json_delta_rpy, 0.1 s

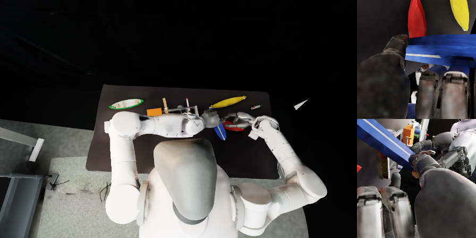R 413 -220 148, -29 89 -36, -83 -4 56, 28, tips -43 -79 193, -40 -117 197, -20 -80 98, 0 -81 92, 18 -88 81. L 422 -155 157, 42 -25 -87, 33 -85 40, 52, tips -47 68 193, -46 135 199, -16 79 100, 3 80 94, 21 85 83. Camera 67 45 1156, 34 1 -94, 4 -100 0

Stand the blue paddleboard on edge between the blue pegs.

{"right": {"position": {"x": 0.2, "y": 6.7, "z": -1.4}, "grip": 0.32}, "left": {"grip": 0.40}}
